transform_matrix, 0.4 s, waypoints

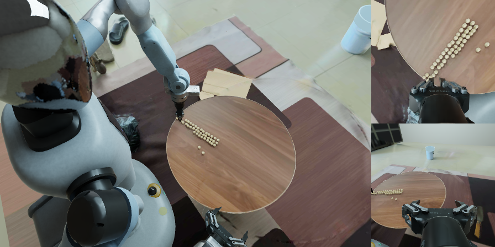R 307 -323 266, 79 23 -57, 27 -96 -1, 104. L 414 220 42, 0 -1 -100, -51 -86 0, 18. Camera 83 -387 1152, 26 44 -86, 86 -51 0
right matrix: 0.550 0.272 0.790 0.307 0.146 -0.962 0.229 -0.323 0.822 -0.011 -0.569 0.266; gripper: 0.104
left matrix: 0.863 -0.506 0.005 0.414 -0.506 -0.863 -0.005 0.220 0.007 0.002 -1.000 0.042; gripper: 0.018

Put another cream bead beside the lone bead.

left matrix: 0.863 -0.504 0.006 0.413 -0.504 -0.863 -0.002 0.253 0.006 -0.001 -1.000 0.030; gripper: 0.020
